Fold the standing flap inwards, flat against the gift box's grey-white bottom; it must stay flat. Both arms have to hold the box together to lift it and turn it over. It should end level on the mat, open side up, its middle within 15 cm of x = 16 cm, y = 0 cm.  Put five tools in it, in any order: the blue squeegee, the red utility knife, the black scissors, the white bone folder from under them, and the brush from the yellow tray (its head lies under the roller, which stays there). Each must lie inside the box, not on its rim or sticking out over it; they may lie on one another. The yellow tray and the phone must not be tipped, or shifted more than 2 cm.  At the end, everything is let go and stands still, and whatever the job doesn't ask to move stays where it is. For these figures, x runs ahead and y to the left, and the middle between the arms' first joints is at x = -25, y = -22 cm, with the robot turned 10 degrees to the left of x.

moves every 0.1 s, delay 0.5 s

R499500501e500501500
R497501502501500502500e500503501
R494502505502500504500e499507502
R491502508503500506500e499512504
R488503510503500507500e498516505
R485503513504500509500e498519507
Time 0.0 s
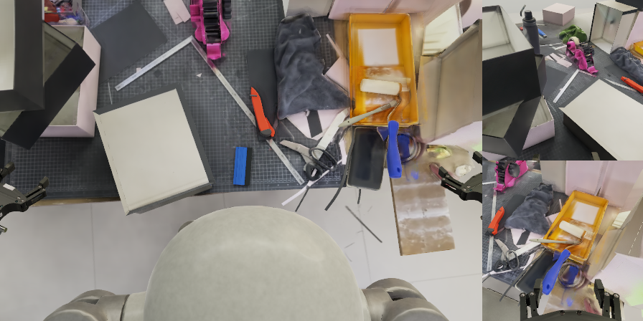C579 R608705286468559574592500539070e600680164 L396703282533558574592498460069e402668159

R481502516505500511500e497522509
R477501518506499512500e496526511
R472500521506498513500e496528514
R468498524507498515500e496530517
R463495526507497516500e495531520
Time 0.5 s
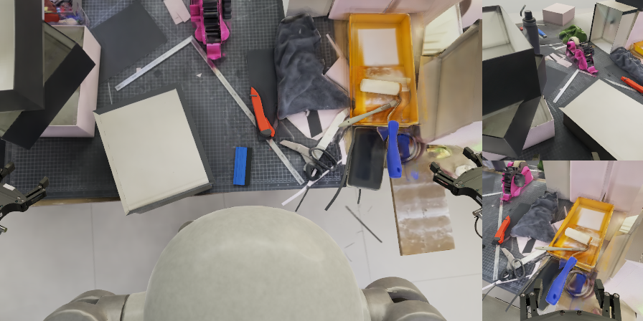C579 R603707289463553576592506540070e600685166 L396703282533558574592498460069e402668159

R458491527507495517500e495533524
R453486528508493517500e495533528
R448482528508492517500e495533532
R442478527507490517500e494532536
R437472525507488516500e494530540
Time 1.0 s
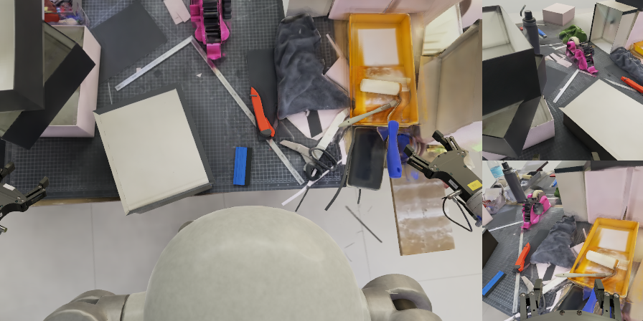C579 R589707299451536579587523543070e598698173 L396703282533558574592498460069e402668159

R433466522508486515500e494528544
R429461517508485515500e493525547
R425458511508483513500e492522550
R422455504508481511500e492518554
R420452496508480509500e492513557
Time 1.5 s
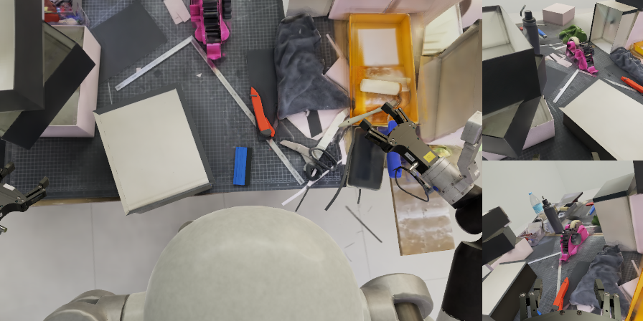C579 R563700312433511574570542558070e595713188 L396703282533558574592498460069e402668159

R419452486508479507500e492508558
R419453476508478504500e491503559
R421457466508477501500e491498560
R424462457509477498500e492492560
R428470450509477496500e492486559
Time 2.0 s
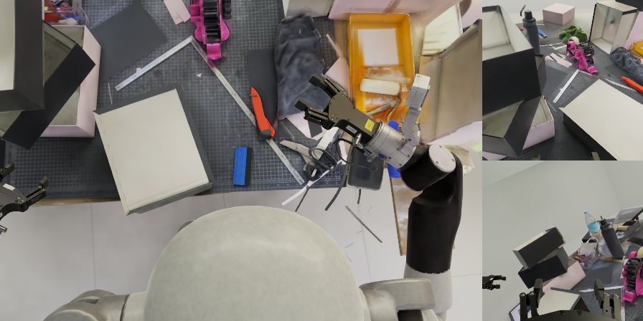C579 R526681316415486551540547579070e591724212 L396703282533558574592498460069e402668159

R432479444509477493500e491481558
R438489440509478490500e491476556
R445500438510480487500e491472553
R452511438511481485500e492468550
R460521439512482484500e492464546
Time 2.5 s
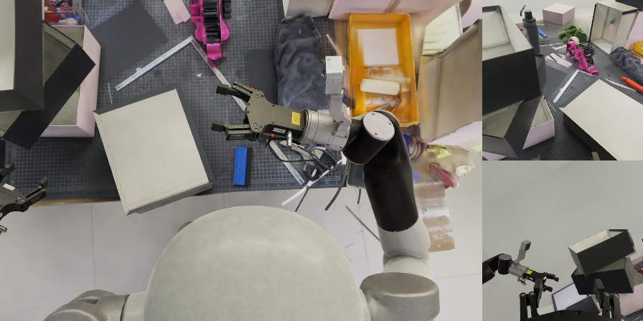C579 R487662300403479513504538593070e587723240 L396703282533558574592498460069e402668159

R468532444512485482500e493461542
R477541450512487481500e494459537
R486547457512488480500e494457533
R493552465512490479500e494456529
R500555476513492479500e494455525
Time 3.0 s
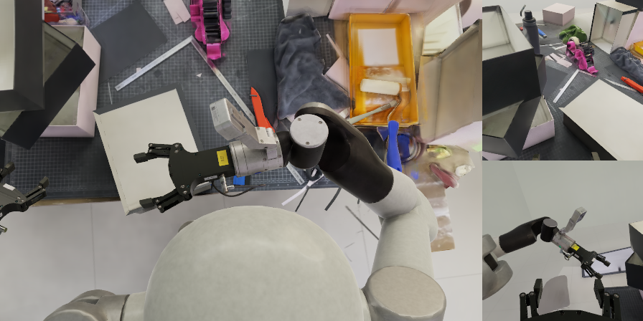C579 R459662269403501475476525594070e582711265 L396703282533558574592498460069e402668159

R507557485513494479500e495456520
R512556493513496480500e496457516
R517553500512497481500e496458513
R521550506512498482500e496460510
R523546513512500483500e497463507
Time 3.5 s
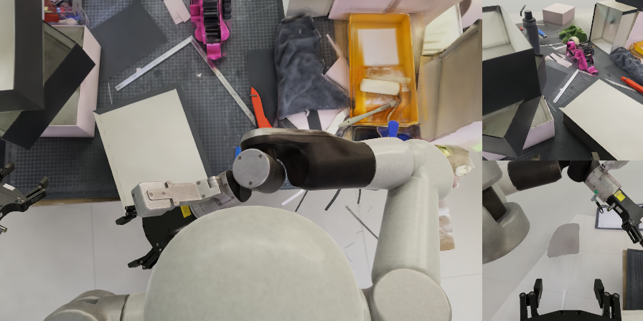C579 R451685247417539460464516592070e578691282 L396703282533558574592498460069e402668159

R525540515511500484500e497466505
R525535517509500485500e497468503
R524529518508501487500e497472501
R522524519508502489500e498476500
R520519516507502491500e499480499
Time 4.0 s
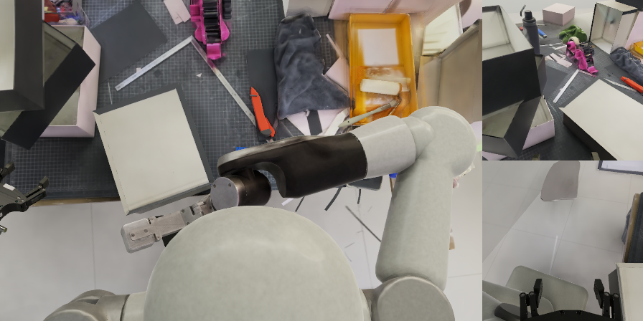C579 R459712246437571468463509592070e576671289 L396703282533558574592498460069e402668159

R517515513505501493500e499484499
R512510509504500495500e499488499
R507505506502500497500e499493500
R503502502e499497500
hold
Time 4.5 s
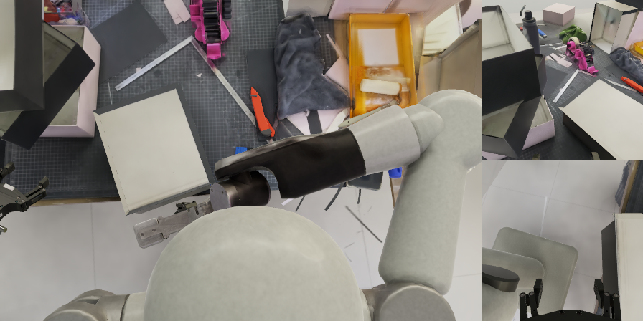C579 R470727254455587481466502594070e575657290 L396703282533558574592498460069e402668159

hold
hold
hold
R499504503 L500500500500500500460
R499507505 L500500500500500500460
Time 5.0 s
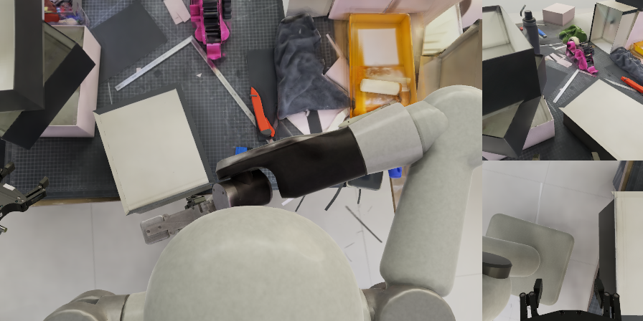C579 R475731258460590485466500594070e575653290 L396703282533558574592498460069e402668159

R498509505 L500500500500500500460e502519502
R498510504e494490500 L500500500500500500461e503524503
R498510504e493489500 L501497502501500499473
R500509507 L500500500500500500488
R498507507 Le502516503
R498505506 Le503519504
R498504505
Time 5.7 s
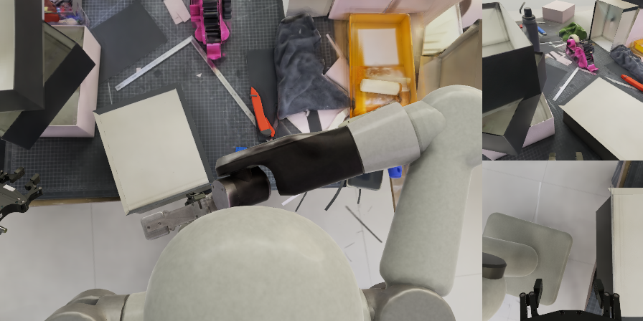C579 R474733259460590486467500594070e574653290 L396704282533559574592498460019e402671160

R498504505
R497503506
R497502507
R497501506 Le501510502
R497500507 Le501509502
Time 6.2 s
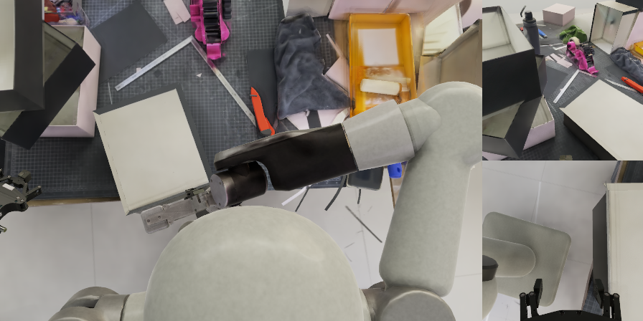C579 R473737263460591486467500594070e572651290 L396703282533558574592498460000e403676160

R498500506
R498500506
R498500507
R498500505
R498500504
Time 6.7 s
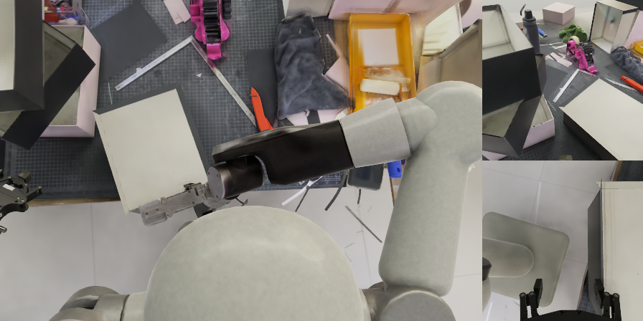C579 R472738266460591485467501594070e571651290 L396703282533558574592498460000e403678161

R498501503
R499501503
R499501504
R499500503
R499501503
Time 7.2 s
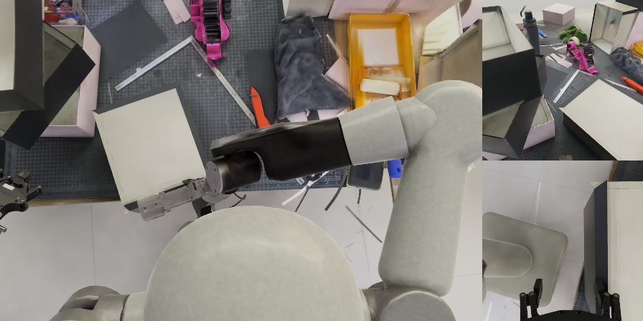C579 R471738268460591485467501594070e571650290 L396703282533558574592498460000e403679161

R499502502
R499503502
R499502501
R499503500
R499503499
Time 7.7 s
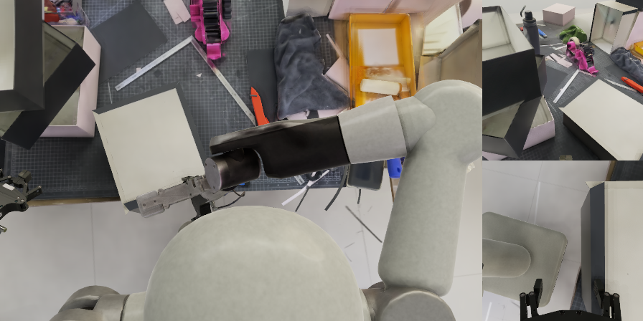C579 R471738269460591486467500594070e570650290 L396703282533558574592498460000e403679161

R500503499
R500503499
R500504499
R500504499
R501504499
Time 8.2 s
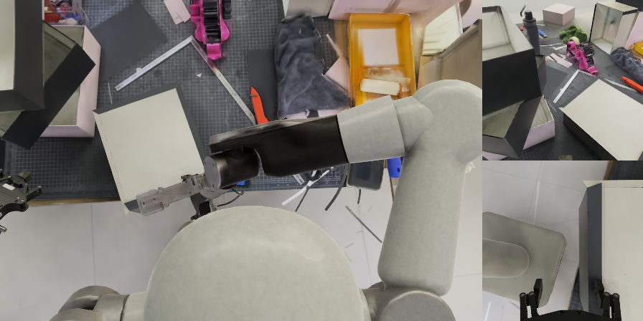C579 R470739270460591486467500594070e570650290 L396703282533558574592498460000e403679161

R501504499
R501504499
R501504499
R501504499
R501504499
R501504499
R501504499
R501504499
R501504499
R501504499
R501504499
R501504499
R504494501e504498499
R509477503e514493496
R510469505e518491494
R504480505e511494496
R501494501
R500499499
hold
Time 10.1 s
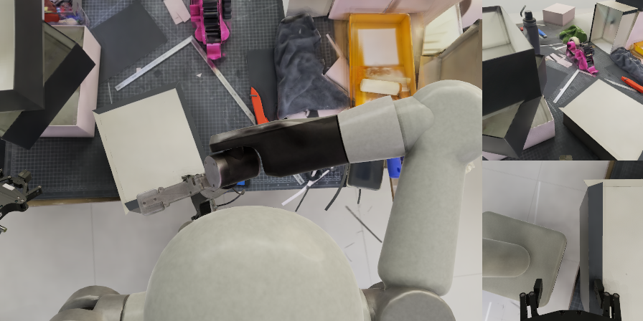C579 R471738270461591485466501594070e571651290 L396703282533558574592498460000e403679161

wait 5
R497499504501500502500e502501500
R491496515501501507500e507506499
R485493530501502513500e515513497
R485492545502503517500e522519495
R492493555504503519500e527523493
R504497560506502518500e531526489
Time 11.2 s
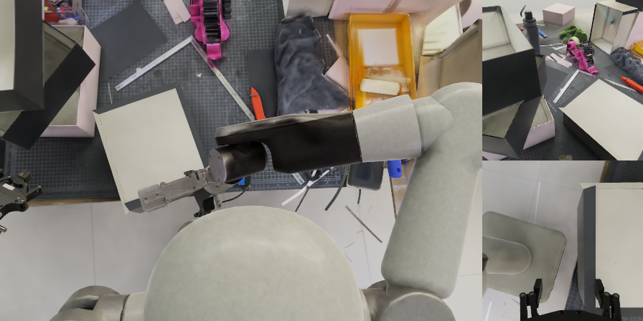C579 R473731272460590486466500594070e575649289 L396703282533558574592498460000e403679161

R517503559507501515500e531526486
R528511553508500512500e530525484
R537517545508499508500e527522483
R540521534506498504500e523518484
R534520524505498501500e517514487
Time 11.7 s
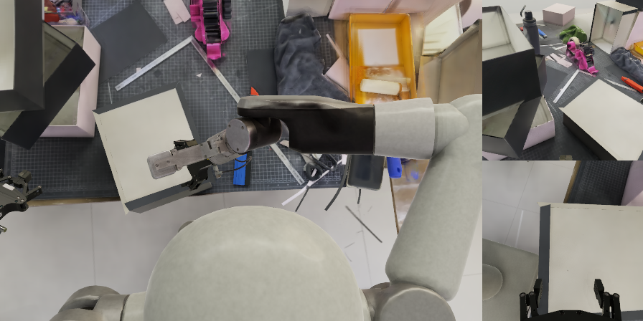C579 R466727291437577491469485594070e584656287 L396703282533558574592498460000e403679161

R523515514e510509492
R510507505e504504496
R502502501
hold
hold
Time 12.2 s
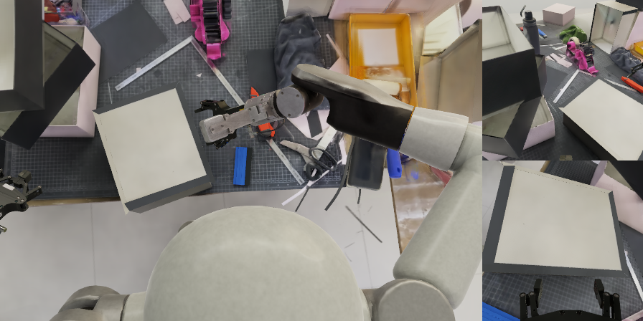C579 R480733313425567498468467589070e597666280 L396703282533558574592498460000e403679161

hold
L499503501e499501501
L496509506502501503500e498502503
L491517512504503507500e495505506
L490525517505505510500e492507510
L492532521506507513500e490509512
L497538523507509514500e489510515
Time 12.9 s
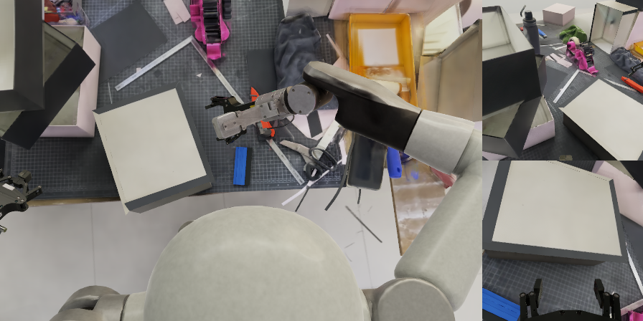C579 R484735316425567499468466589070e600668278 L396704282533558574592498460000e403680162

L503542523507512515500e488510516
L511545521507515515500e487510518
L521546518507519515500e487509519
L529546512507521514500e488508519
L535544506507522512500e489507518
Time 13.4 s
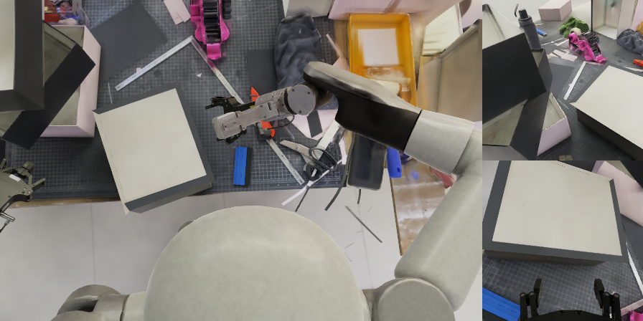C579 R484735316425567499468466589070e600668278 L392715289529558576587518453000e400682165

L538542499505522510500e490506517
L537537493504522508500e491505515
L533530490504519506500e493504513
L525523490502514504500e495502509
L515514493501509502500e496501506
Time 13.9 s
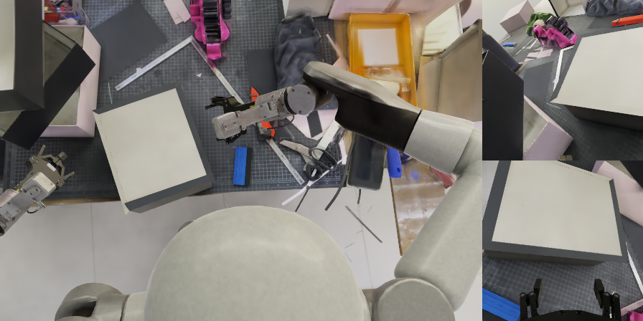C579 R484735316425567499468466589070e600668278 L401738298537557574559547434000e394687173

L505505498501503500500e498500503
hold
hold
hold
hold
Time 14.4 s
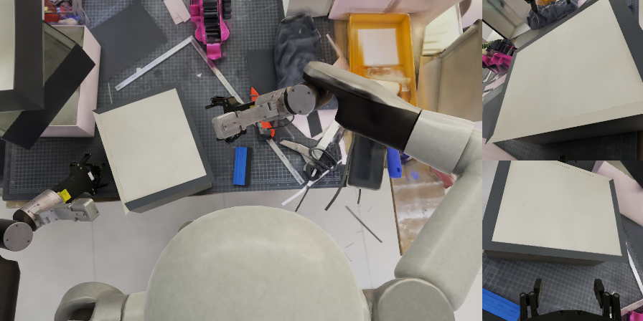C579 R484735316425567499468466589070e600668278 L417754294552558563529557423000e391689179

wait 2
R498505499500500500470 L502500501
R495510499500500500470 L503500501
R493514497500499500479 L504500502
R493515496500499500495 L505500502
R494515496 L505500502
R494515497 L504500502
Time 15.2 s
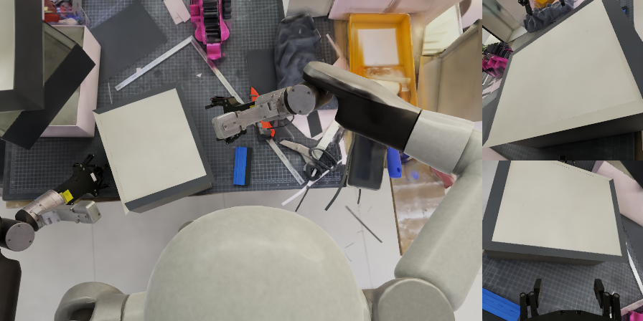C579 R484736316425567499468466589066e599668278 L418754294553558562528558423000e390689180

R494515497 L504500502
R495511497 L504500501
R494511496 L504500501
R492512497 L505500502
R491514495 L506500502
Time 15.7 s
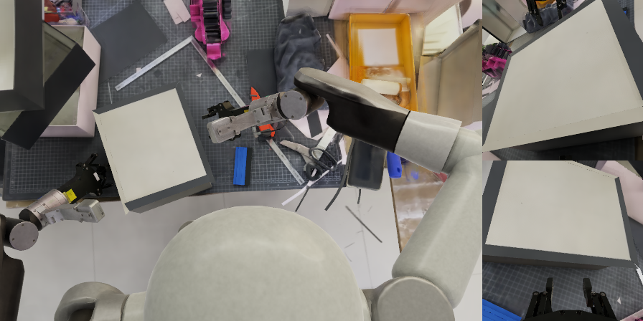C579 R481741315425566499468466588041e597671280 L419755295553558562528557423000e390689180

R492513496 L506500502
R492513496 L505500502
R492513496 L505499502
R492513495 L505499502
R492507494 L507499502
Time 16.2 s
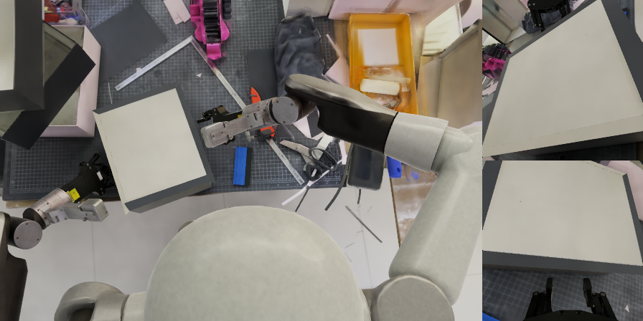C579 R477747314425566499468465588041e593674281 L421755295553558562528557423000e390690180

R492502494 L509498502
R492498493500498501500 L509497502501501500500
R491496490500497502500 L510495501501502499500
R491490490500497505500 L510489501501503498500
R492484490501496508500 L510484501501503498500
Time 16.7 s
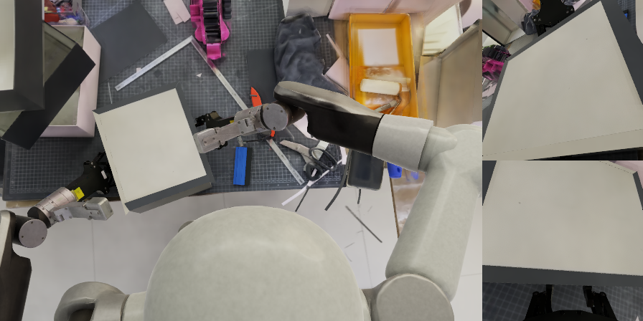C579 R473752312425566499468466588041e590677283 L424756296553558562528557423000e390690181

R492480491502496510500 L510479502502504499500
R492479490503497510500 L510478502502504499500
R492484490502497508500 L510483501501503498500
R493484490502496508500 L510484501501503498500
R493481491504496509500 L511481501501504499500
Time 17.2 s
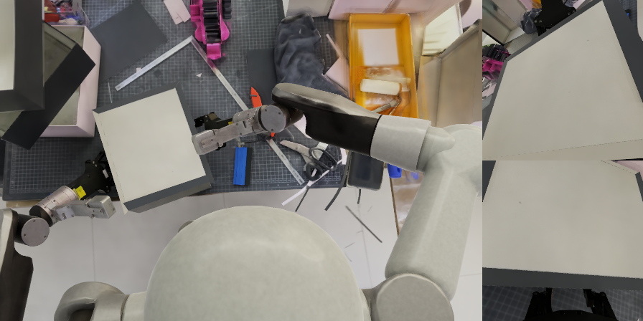C579 R472752312424565499468464588041e589678282 L424755296552558562528557423000e390690181

R494480491504496510500 L511478502502504499500
R493483490503496509500 L511481501502503498500
R493483490504496509500 L511482501501503498500
R494480490506495511500 L510481501501504499500
R494480490506495511500 L511479502501505499500
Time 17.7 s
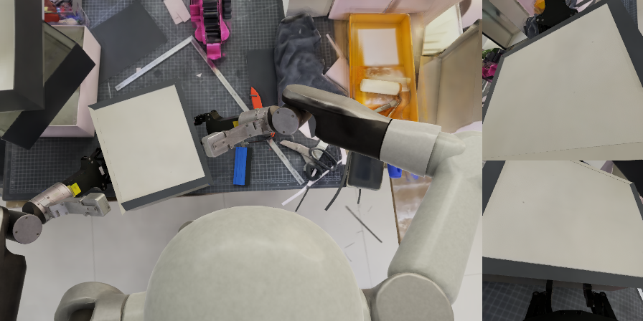C579 R472746312417555500471456585041e594678280 L424749297553559561526557422000e389688181

R495481491508495511500 L511479502501504498500
R495480491510495512500 L511479503502504498500
R495485491506496509500 L511483501502504499500
R495487492507495509500 L512484501501504499500
R495485494512494511500 L512483502501504498500
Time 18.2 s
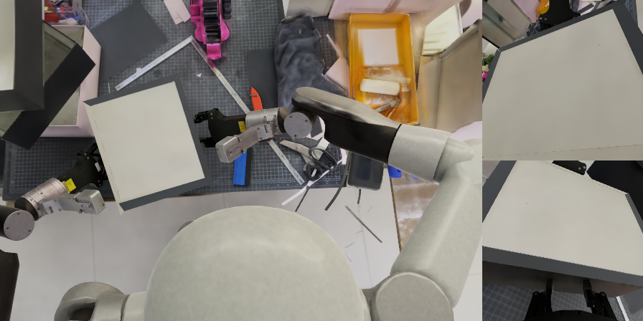C579 R472739312409542501475444579041e597679277 L424742298555559560524557422000e388687181

R496486494513494511500 L513482502502505498500
R497487494513495510500 L513483502502505499500
R497487495514495509500 L513484502501505499500
R496488495515495508500 L513485502501505499500
R496489495516495508500 L512487502501504499500
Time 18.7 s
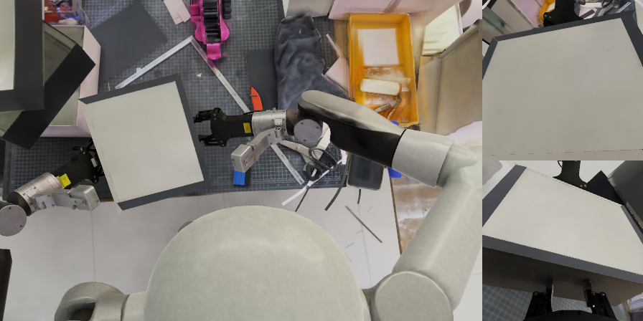C579 R473733311404527501481428567041e599682275 L424736299556559558523557421000e387686183

R495489494515495508500 L511488502501504499500
R495490495515495507500 L511488502501504498500
R495490495516495507500 L511489503501504498500
R495491495516494506500 L510490502501504499500
R495492495515494505500 L511492501501504499500
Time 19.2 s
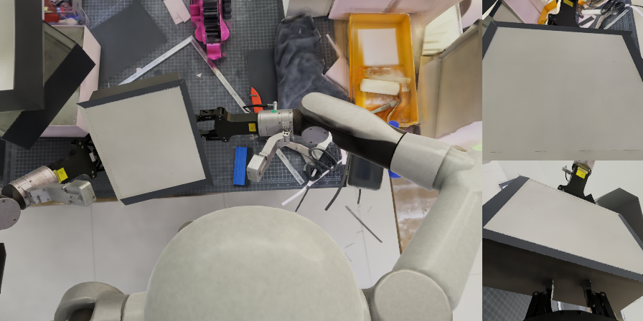C579 R474728312401513500489411544041e599685274 L425731301558559556520557420000e385685186

R495493496516494505500 L511493502501503499500
R495494495516493505500 L511493502501503498500
R495494497516493504500 L511494502501504498500
R495495497516493504500 L511495502501504499500
R495494498516493503500 L511495503500504499500
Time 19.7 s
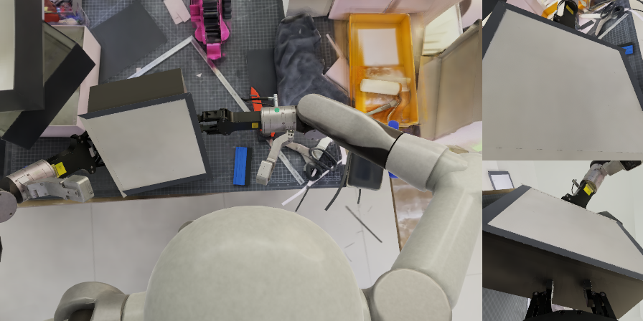C579 R475725313400503494497401512041e597688274 L426728303560559555517557420000e383684189

R495494498516493503500 L511495503500504498500
R496494499517493502500 L511495503501505498500
R496495497517493501500 L510495503501505499500
R496494497517493500500 L510495503501504499500
R496494497517492500500 L510495503501504499500
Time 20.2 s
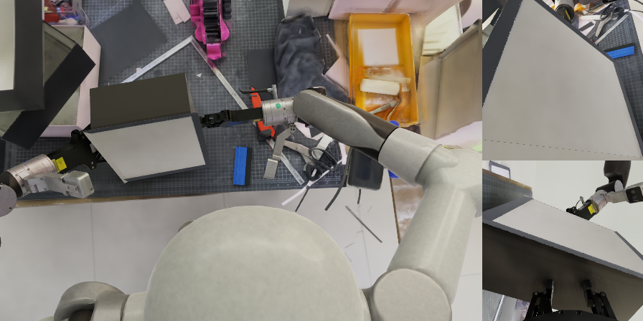C579 R476725313401500484503401483041e593689276 L427727306561559554515557420000e381682192

R496494497517492499500 L510495502501504498500
R496494497517493499500 L510495503501503498500
R496494498517493499500 L510495502501503498500
R495494498517493499500 L509495501500503499500
R494494497517494498500 L508495501
